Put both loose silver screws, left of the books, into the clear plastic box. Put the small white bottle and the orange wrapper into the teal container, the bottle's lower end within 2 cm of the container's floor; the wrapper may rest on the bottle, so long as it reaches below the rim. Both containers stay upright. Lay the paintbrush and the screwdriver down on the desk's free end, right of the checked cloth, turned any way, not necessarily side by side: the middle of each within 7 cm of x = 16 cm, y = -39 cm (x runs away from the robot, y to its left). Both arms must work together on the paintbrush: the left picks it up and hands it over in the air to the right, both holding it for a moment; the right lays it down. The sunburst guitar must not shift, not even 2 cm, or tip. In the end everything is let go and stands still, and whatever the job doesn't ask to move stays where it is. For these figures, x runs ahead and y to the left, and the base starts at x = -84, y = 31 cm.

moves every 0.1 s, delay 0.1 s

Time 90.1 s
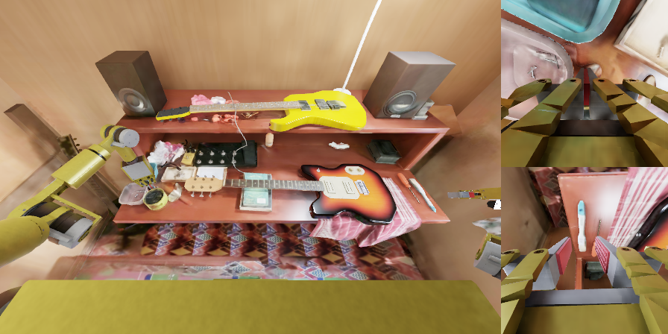C549 R719657346500587550400500501037e663606258 L376683373500600500590500545000e364601299 E500549

hold
hold
L500503501
L500504501
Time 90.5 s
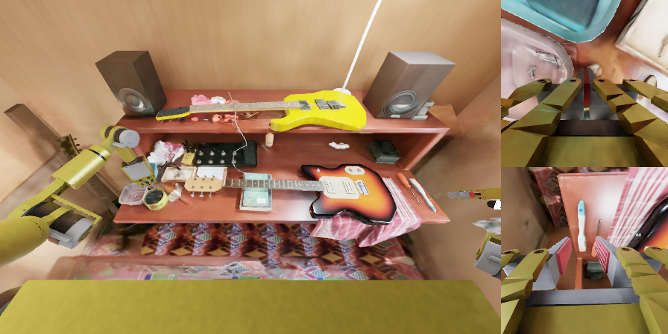C549 R719657346500587550400500501037e663606258 L376684373500600500590500545000e364601299 E500549

L503503503
L507501506
L505500504
L504500504
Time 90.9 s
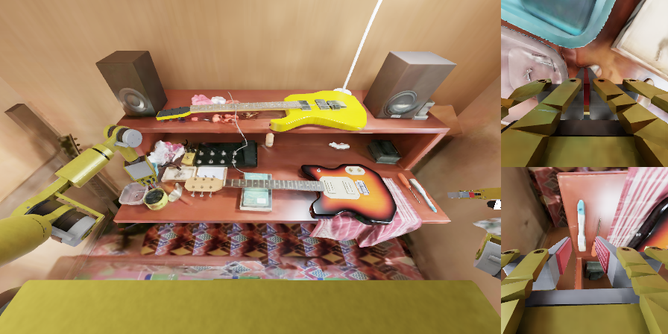C549 R719657346500587550400500501037e663606258 L377684375500600501590500545000e366600300 E500549

L506500505
L506500504
L505500504
L505500504
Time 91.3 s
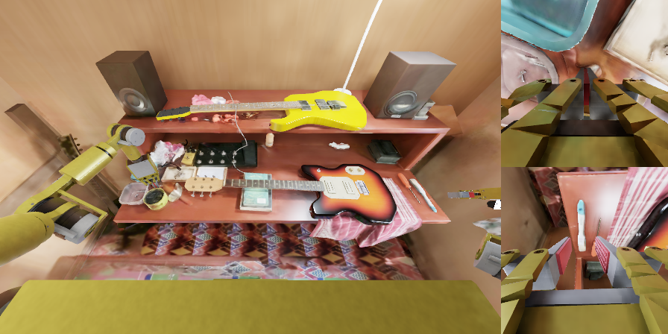C549 R719657346500587550400500501037e663606258 L379684377500600501590500544000e368599302 E500549

L505500503
L504500503
L503500503
L503500502
